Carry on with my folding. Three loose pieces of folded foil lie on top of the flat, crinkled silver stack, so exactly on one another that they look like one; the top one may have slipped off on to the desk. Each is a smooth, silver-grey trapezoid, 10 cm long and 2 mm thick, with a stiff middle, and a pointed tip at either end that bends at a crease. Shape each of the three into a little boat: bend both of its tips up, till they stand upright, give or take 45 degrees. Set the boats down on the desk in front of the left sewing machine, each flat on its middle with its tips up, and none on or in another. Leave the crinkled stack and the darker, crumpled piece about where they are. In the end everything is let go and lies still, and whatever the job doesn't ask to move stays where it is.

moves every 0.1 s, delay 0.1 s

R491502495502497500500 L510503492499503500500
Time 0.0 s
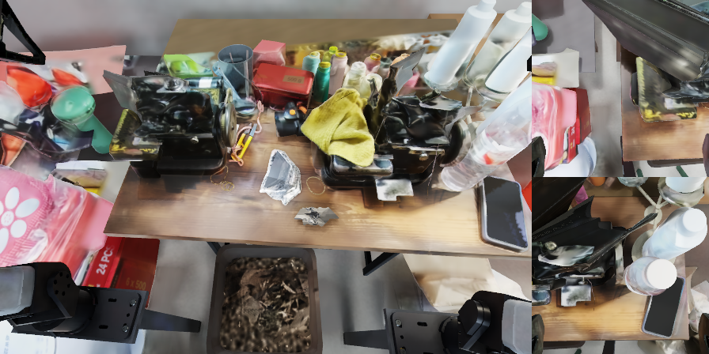C559 R584553317505588547600498493098 L409554331507588547600496492098

R483504491504493500500 L520506484499506500500
R475504487507490500500 L530509477498508501489
R470500486509488500500 L534508475499507501489
R468501486509487501500 L534510475498506501495
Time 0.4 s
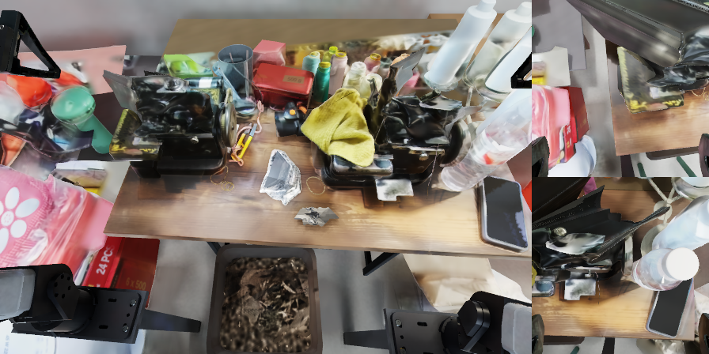C559 R580557313502588548600498500098 L417557326512589545598495483091

R476500491507490501500 L522508482498503501500
R476502491507491502493 L522510486498501501493
R473504491508490502493 L526513486498501501493
R469505488508488503500 L532516484498502500500
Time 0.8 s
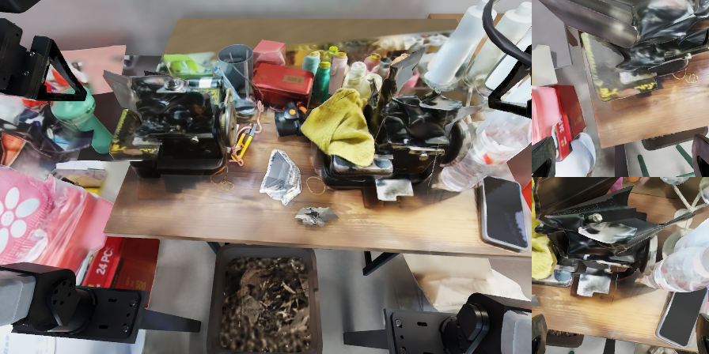C559 R572559309496585553599497511093 L427560320515590541597496474083

R476501491507492503500 L522510490
R476503492507492504500 L522510493500498500494
R474506492507491504500 L527513494500499500494
R470508488507490504500 L533517493499500500500
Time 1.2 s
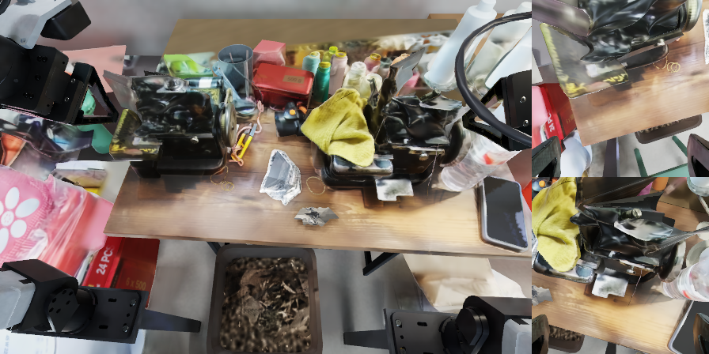C559 R564562306489581558597497523092 L437565316517591537595495469078

R477504491506493504500 L522514496
R478505492505494504493 L522516499498496500494
R477506492506494504493 L527519501498497500494
R473510490506492504500 L534523500497498500500
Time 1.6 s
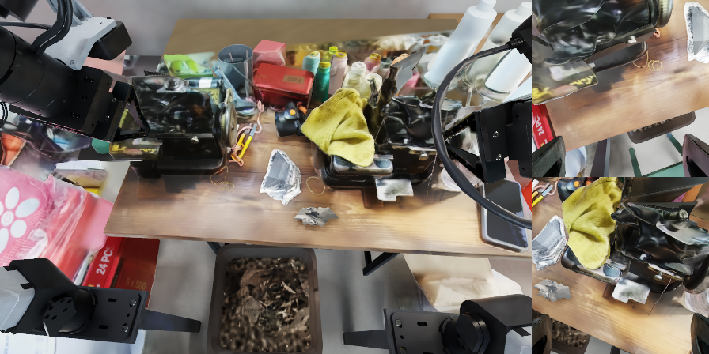C559 R555565302479576561594498535087 L447570314519592535594494466072

R482506493505496503500 L524518500498497500500
R483507494505496503500 L523519501498497500495
R480509494506495504500 L526520504499497500495
R476512491506493504500 L532526504498498501500
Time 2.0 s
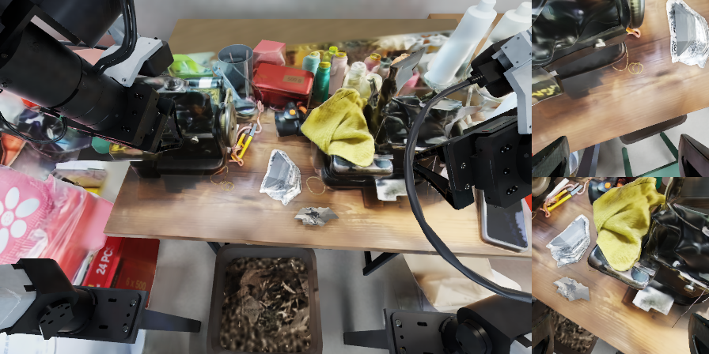C559 R546569299470573562589498545085 L458576314521592533593492465067

R484507493505496503500 L522521503498497501500
R484507495505497504494 L521521504498497501500
R481509496506496504494 L525522507499497500500
R477513493505494505500 L531528508498497500500
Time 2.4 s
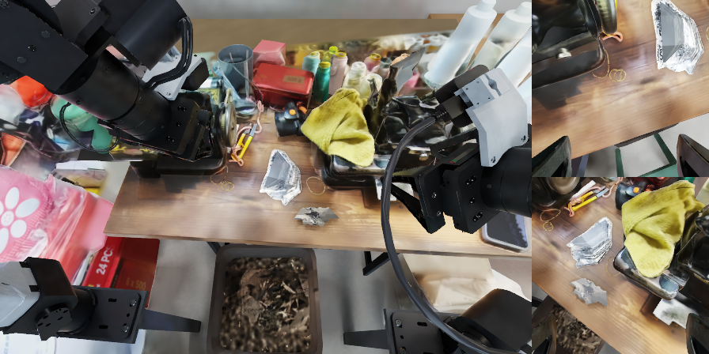C559 R539574296461569562584498555081 L467582315521593531593490465066

R484509495504497504500 L521524505497497501500
R484509496504497504500 L520523506498497501493
R480510496505495505500 L524524509499497500493
R477514494505493505500 L529530510498498500500
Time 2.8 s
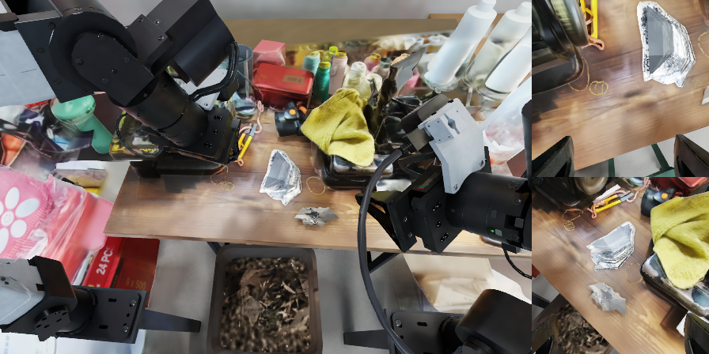C559 R531579293453565560578498563080 L476590317522593529593489466061

R484510496504496504500 L520524507
R484510496504496505494 L520523508
R480511497505495506494 L524523511499498498500
R476515495504493506500 L528529514
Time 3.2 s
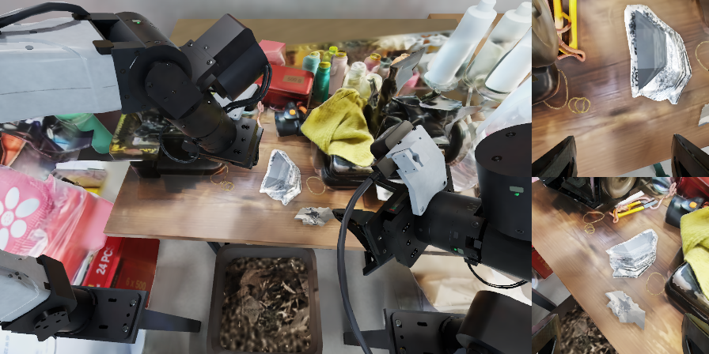C559 R524584291445560558571498570076 L483599321521594527594489467060

R483512496503495504500 L522522510
R484513496502495504500 L523519511499498498500
R482513497502495504500 L526515514500498496500
R481515496502494503500 L527516515500499496500
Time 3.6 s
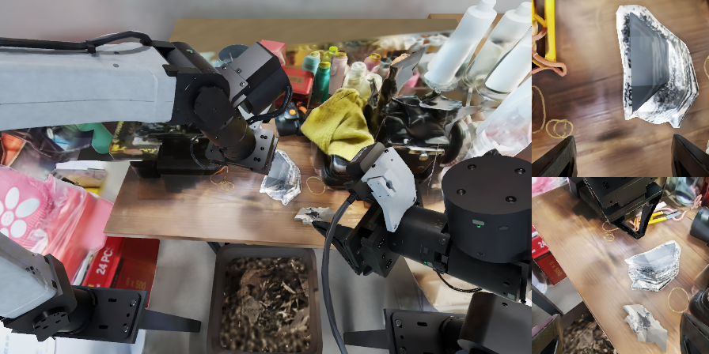C559 R517589290437554556565498576075 L489609324519595526594489469060

R483514496501494502500 L522516511
R487511496501495502500 L520510510
R489508496501495502495 L519507509501499497500
R490505496502495502495 L518505508501499497500
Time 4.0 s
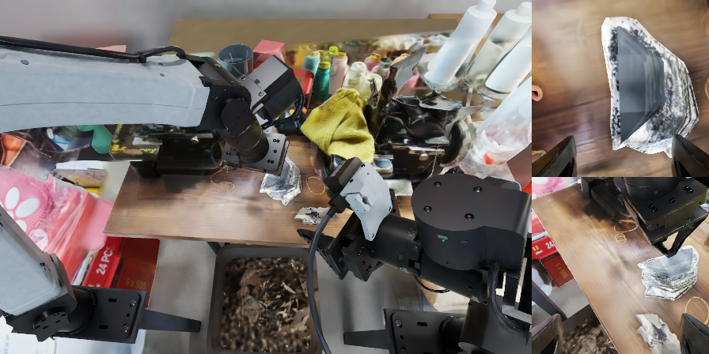C559 R512594289433552553562498579073 L493616327520595525595489469060

R490504496501496502500 L516504507
R491503496501496502500 L515503506
R492503497501496502500 L515502506
R492503497501496502500 L515502506
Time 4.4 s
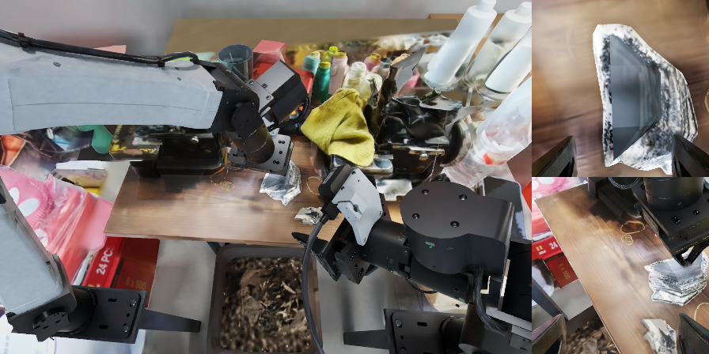C559 R510596289431551552559498580070 L496619328520595525595488470060

R492503496500496502500 L514502506
R493502496500496502500 L513501505
R495499497500497502500 L511499504
R496498497 L511497504
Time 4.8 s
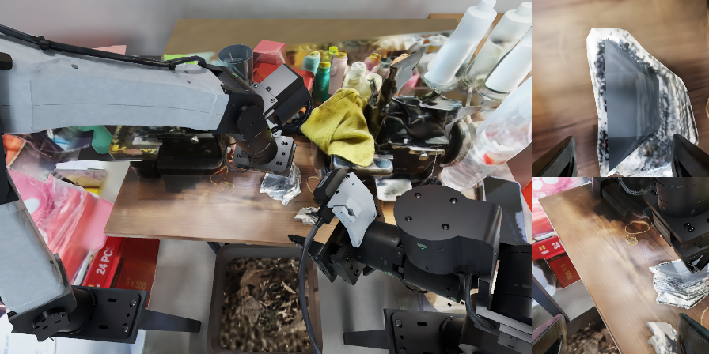C559 R509598289430550551558498582070 L497621329520595525595488470060

R496497498 L511496504
R497497498 L511496504
R497497498 L510496503
R497497498 L508497502
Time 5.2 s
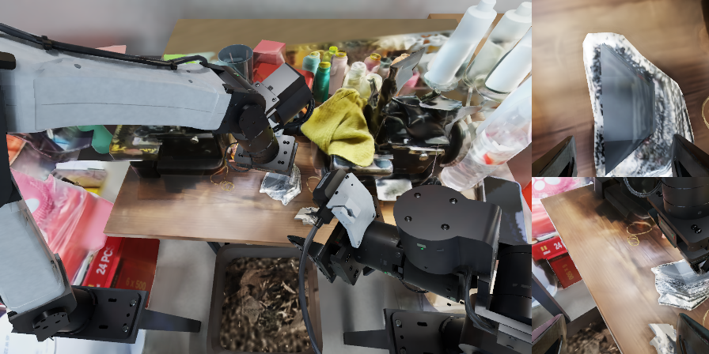C559 R508598288429550550557498582070 L498620330520595525595488470060

R498498499 L504499501
L502500501
hold
hold
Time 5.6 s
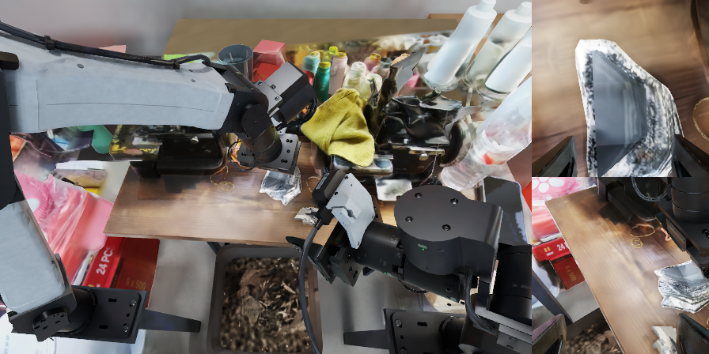C559 R508597288428549549556499583070 L499620330521594526594487470060

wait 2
L502503504
L502506509
L502511510
L500513509
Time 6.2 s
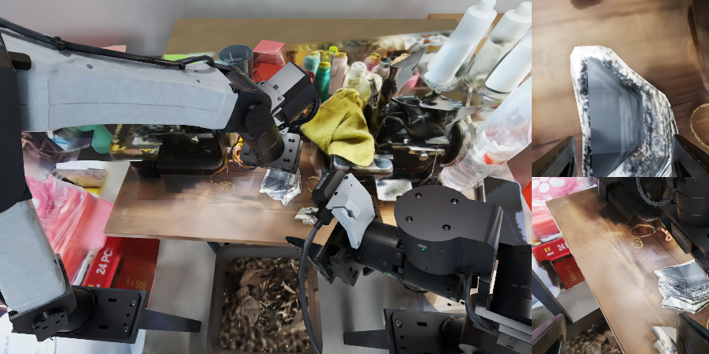C559 R508597288428549549556499583070 L501621331522594526594486470060

L498509506
L496508505
L496508505
L495510504
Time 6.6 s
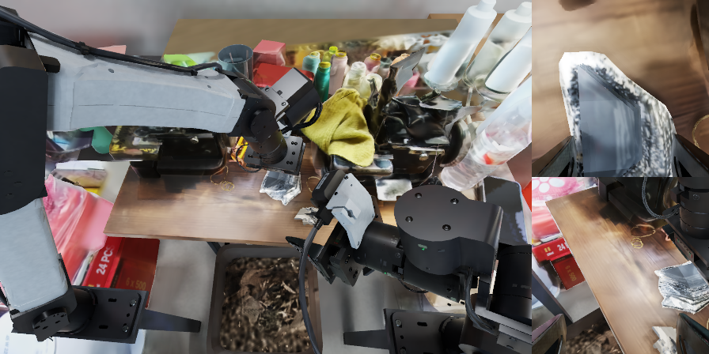C559 R508597288428549549556499583070 L502624332523594526594486470060

L492513502
L491514501
L490515500
L488515499498500503500
